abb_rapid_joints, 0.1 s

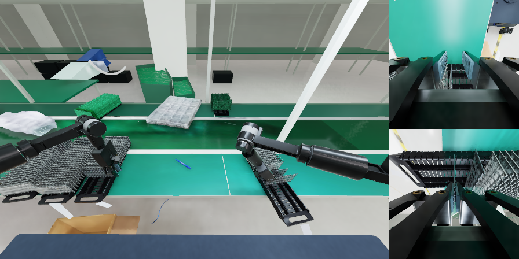R joints -15 64 -82 49 110 -45, 477 -395 127, 11 -63 -77, 99 16 1, 2. L joints 8 35 -84 -86 83 59, 532 439 93, 1 0 -100, -100 -2 -1, 30. Torso joints 270. Base. Camera 107 1 750, 77 0 -63, 0 -100 0
T_ROB_R: MoveAbsJ [-15.3,63.7,-82.2,49.4,110.4,-45.5], vmax, fine, tool0;
T_ROB_R: g_MoveTo 1.8;
T_ROB_L: MoveAbsJ [8.3,35.4,-84.3,-85.6,82.5,58.7], vmax, fine, tool0;
T_ROB_L: g_MoveTo 29.8;
Set_torso [270.0];
Set_base [0.0,0.0,0.0];

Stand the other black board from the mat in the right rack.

T_ROB_R: MoveAbsJ [-15.3,63.9,-81.7,49.3,110.4,-45.6], vmax, fine, tool0;
T_ROB_R: g_MoveTo 0.0;
T_ROB_L: g_MoveTo 32.6;
